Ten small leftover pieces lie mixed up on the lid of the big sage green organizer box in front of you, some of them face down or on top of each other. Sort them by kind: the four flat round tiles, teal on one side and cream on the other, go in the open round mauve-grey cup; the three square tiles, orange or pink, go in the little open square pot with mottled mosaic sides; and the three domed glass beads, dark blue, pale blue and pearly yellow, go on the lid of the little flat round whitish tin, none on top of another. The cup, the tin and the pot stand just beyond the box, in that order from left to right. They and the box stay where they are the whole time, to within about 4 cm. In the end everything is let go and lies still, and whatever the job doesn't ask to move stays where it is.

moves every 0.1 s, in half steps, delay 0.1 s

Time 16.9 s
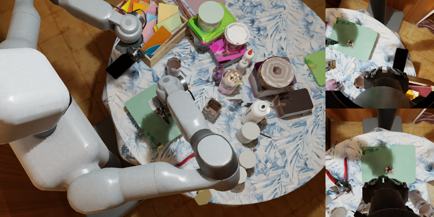C574 R508819338500600499452500588009e537690268 L471806393500600500416500555020e391717427

R598488518500564500500 L543504416500488500500
R602490517502566499500 L557506390500482500500
R597496514502566499500 L562516374498482501500e638492472
R597498514500566500500 L562526381500480500500e636490460
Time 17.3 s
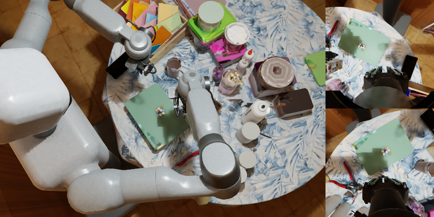C574 R527816341500600500497500600009e538692263 L481807374500600500411500545020e409717425

R595500512500564500500 L560542395503480500500
R597500514500564500500 L560554395501480502500
R590502511500562500500e504532505 L550566405501482502500
R585504512499558498500e503532510 L546570419500482500500e586532438
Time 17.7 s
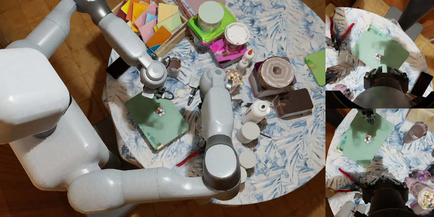C574 R546815344500600500542500591009e538695263 L493815351500600500405500531020e434720415

R555506508500538500500 L529554452502488499500e555514457
R531506507500520500500 L517534482503492500500
R511504504500508500500 L510514500
R502504503 L504506505
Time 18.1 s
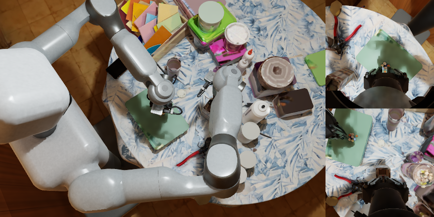C574 R556815345500600500562500578009e539699264 L498823341500600500403500524020e444725407

R498504501 L502502506
R498504501 L502502506
R498504501 L502502506
R498504501 L501502507
L502500506
hold
